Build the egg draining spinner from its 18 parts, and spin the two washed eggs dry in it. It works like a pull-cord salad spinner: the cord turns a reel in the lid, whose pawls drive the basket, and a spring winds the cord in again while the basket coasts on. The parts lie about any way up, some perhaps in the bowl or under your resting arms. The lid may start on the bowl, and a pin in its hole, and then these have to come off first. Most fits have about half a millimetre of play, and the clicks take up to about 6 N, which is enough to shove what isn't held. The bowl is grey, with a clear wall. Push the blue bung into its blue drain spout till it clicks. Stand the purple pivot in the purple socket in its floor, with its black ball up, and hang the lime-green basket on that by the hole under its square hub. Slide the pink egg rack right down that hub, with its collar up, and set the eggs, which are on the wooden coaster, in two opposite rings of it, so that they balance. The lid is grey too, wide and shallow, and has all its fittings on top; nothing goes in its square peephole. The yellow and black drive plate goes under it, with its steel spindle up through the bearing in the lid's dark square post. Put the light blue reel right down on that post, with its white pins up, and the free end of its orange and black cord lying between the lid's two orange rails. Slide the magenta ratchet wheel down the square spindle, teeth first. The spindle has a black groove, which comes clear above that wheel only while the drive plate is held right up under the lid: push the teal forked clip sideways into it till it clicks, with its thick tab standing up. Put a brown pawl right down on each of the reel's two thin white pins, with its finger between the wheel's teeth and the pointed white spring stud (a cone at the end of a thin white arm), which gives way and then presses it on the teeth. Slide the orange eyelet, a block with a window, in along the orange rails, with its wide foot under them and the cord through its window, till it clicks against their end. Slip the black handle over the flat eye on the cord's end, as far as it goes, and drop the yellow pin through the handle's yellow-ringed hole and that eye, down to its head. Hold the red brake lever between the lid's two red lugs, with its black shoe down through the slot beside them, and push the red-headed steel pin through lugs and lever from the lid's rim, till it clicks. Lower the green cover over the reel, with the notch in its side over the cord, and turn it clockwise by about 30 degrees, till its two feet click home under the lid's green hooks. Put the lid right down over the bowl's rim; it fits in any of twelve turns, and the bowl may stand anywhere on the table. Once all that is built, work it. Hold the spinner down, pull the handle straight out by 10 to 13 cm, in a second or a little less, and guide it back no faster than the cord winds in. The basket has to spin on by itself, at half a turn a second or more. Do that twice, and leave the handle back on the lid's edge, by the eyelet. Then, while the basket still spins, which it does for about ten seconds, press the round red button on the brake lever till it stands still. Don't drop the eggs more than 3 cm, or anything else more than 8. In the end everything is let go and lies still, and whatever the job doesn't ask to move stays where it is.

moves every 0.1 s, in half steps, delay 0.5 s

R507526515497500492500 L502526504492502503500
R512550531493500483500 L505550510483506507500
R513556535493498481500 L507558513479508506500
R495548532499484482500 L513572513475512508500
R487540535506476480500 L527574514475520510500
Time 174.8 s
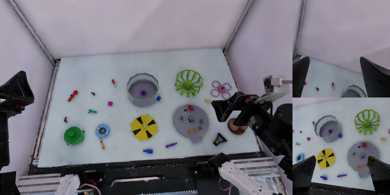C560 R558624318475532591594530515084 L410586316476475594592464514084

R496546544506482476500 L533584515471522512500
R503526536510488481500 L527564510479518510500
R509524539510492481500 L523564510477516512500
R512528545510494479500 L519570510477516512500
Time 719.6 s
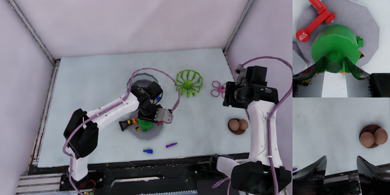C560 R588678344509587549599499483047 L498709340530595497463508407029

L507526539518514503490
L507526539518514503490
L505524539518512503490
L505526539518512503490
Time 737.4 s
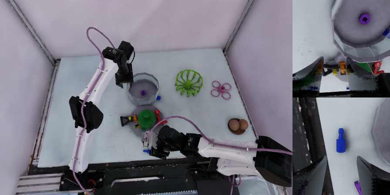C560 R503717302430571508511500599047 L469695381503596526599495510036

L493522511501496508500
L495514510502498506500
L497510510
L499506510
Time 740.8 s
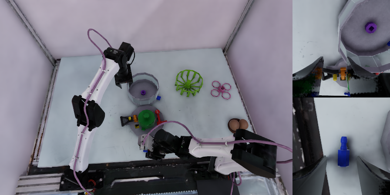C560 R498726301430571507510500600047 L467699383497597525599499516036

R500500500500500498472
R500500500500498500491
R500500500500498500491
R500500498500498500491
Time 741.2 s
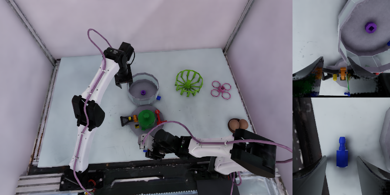C560 R498726302430571508511500599042 L467699383497597525599499516036

R500488500 L502510504
R500480500 L501522508500502500500
R503458510500502500490 L503536512
R508438521 L507542519502504500500
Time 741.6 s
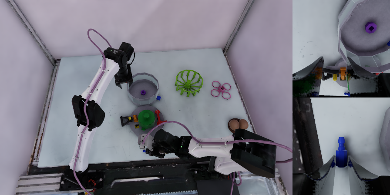C560 R498726302430571508512500599017 L467699383497597525599499516036

R511416539502504500490 L508538521504506498500
R514404551504504502490 L508532523504506498500
R520412552502504500490 L506528521504506498500
R530424553 L506524521504506498500
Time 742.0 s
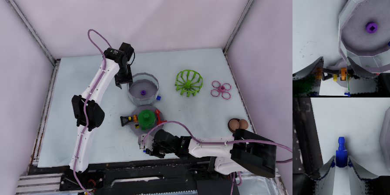C560 R499726302430571508512500599017 L466700383496597525599500516036

R534432553498500496490 L505532516502506500500
R536434557 L503536514502506500500
R537444563500498498490 L503534512
R537452567500498500490 L501530512
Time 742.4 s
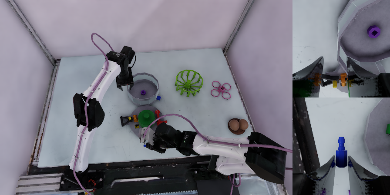C560 R499715307429570512516499599017 L467706384497597524599500515036

R538462571500500500490 L503518514
R536476573498500498490 L503518512
R534484575498498498490 L501522508
R532488575500498500490 L502522506
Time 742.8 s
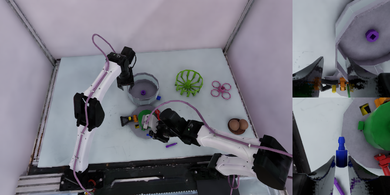C560 R503706318431571516521498598017 L468709385497597525599499514036

R532488577500498502490 L501516508
R530484579502498504490 L501512508
R528482580502498504490 L500510506
R528488580502498504490 L500510506
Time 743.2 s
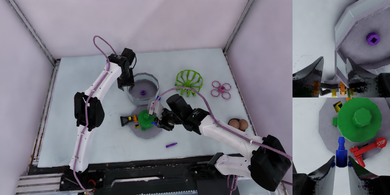C560 R509702331433571520526498597017 L468711386498596526599499514036

R528496580502498504490 L500510504
R528504578502500504490 L500510504
R526518572 L500510504
R522528570504498506490 L500510502
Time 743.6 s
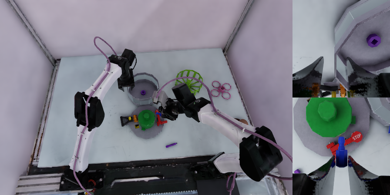C560 R515703344435572523531498595017 L468712386498596526599498513036

R518532572505498506490 L500510500
R514534571507498509490 L500510500
R510528569511498509490 L500510498
R505520563511498509490 L500510498
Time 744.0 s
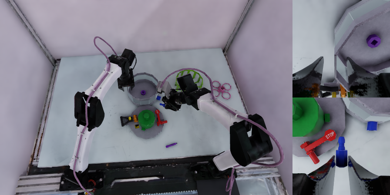C560 R520706357436573525534498594017 L468712387498596527599498513036

R502508554513498509490 L500510498
R494502546511496509490 L500510498
R489498539511496509490 L500508498
R487498535509494509490 L500508498
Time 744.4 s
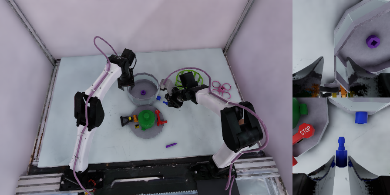C560 R525716364438575524537501593017 L468712387498596528599498512036

R488494529509496509490 L500508498
R486492525507496509490 L500508498
R484490523507496509490 L500504498
R486494521507496509490 L500502500
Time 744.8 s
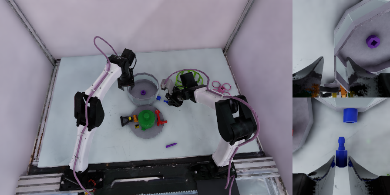C560 R526722369438574526538499593017 L468712387498596528599498512036

R486498519505496508490
R487496517505496508490
R489492513503496508490
R489488511504496506490
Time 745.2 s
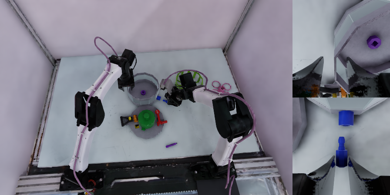C560 R525724371438574527538498593017 L468713387498596527599499512036

R491488507502496506490
R491488507502496506490
R491488507502496506490
R491486507502498506490
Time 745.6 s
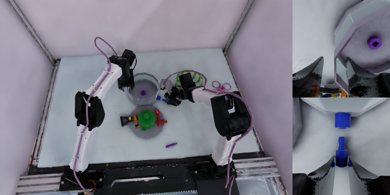C560 R525726373437573528538497593017 L468713387498596526599499512036

R493488507
R498492506
R500496502
hold
hold
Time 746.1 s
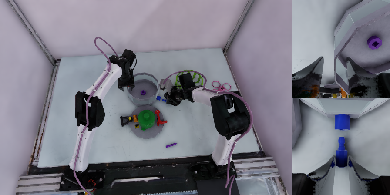C560 R524726373436572527537497593017 L468713387498596526599499512036

L498498500500500500464
L498498498498500502464
L498498498498500502476
hold
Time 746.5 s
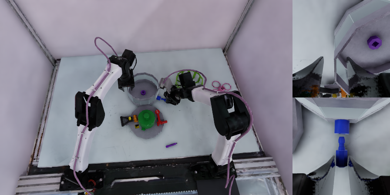C560 R523724374435571527536497593017 L468713387498596527599499512036

hold
hold
hold
hold
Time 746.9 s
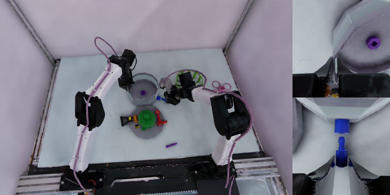C560 R523724374435571527536497593017 L468713387498596526599499512003

hold
L499516488494500505498
L502532478487502509498
L502532478487502509498
L496544474483500511498
L496554470481500513498
L497562466477502514498
L497564466477502514498
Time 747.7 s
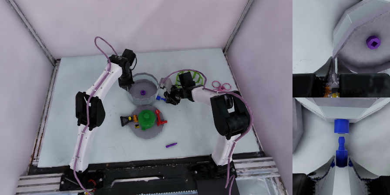C560 R523724374435571527536497593017 L468713387498597526599499512003

L495568461477502514498
L495574457475502516498
L496580455475502516498
L496584455473502516498
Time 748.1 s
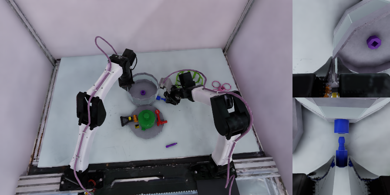C560 R523724374435571527536497593017 L468713387497597525599500512003

L496590454470502518498
L496592452468502518498
L496592452470502518498
L496592452471502516498
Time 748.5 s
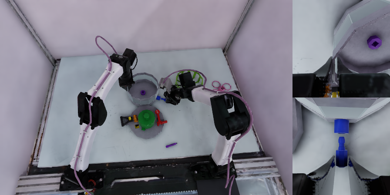C560 R523724374435571527536497593017 L468713387496597524599501513003

L496592452471502516498
L496590454473502516498
L496592452473502516498
L496592452471502516498
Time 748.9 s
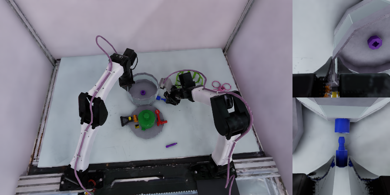C560 R523725374435571527536497593017 L468713387495597523599502513003

L496588454473502516498
L496588454473502516498
L496592452471502516498
L496590454473502516498
R498500502 L496590454473502516498
R496502502502502502490 L496592452471502516498
R496504502 L496588454473502516498
R496506504502504502490 L496590454473502516498
R496502504 L496592452471502516498
R496500506 L496590454473502516498
R496500504 L496588454473502516498
R496500502 L496592452471502516498
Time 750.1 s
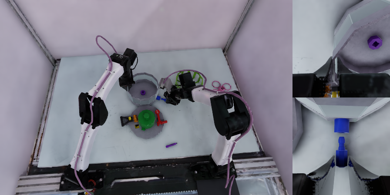C560 R523725374435571528537497593017 L468713387495597523599502513003

R496502500 L496588454473502516498
R496502500 L496590454473502516498
R496502500 L496592452471502516498
R496502498 L496590454473502516498
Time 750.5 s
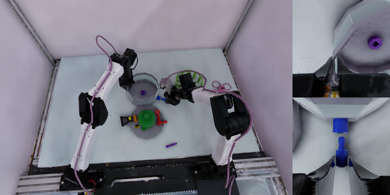C560 R523725374435570529538497592017 L468713387495597523599502513003

R496502498 L496590454473502516498
R496502498 L496592452471502516498
R496502498 L496588454473502516498
L496590454473502516498
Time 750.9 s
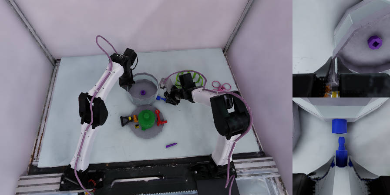C560 R523725375435570530539497592017 L468713387495597523599502513003

L496592452471502516498
L496590454473502516498
L496588454473502516498
R500504498 L496592452471502516498
R500506496 L496588454473502516498
R500506496 L496590454473502516498
R500506496 L496592452471502516498
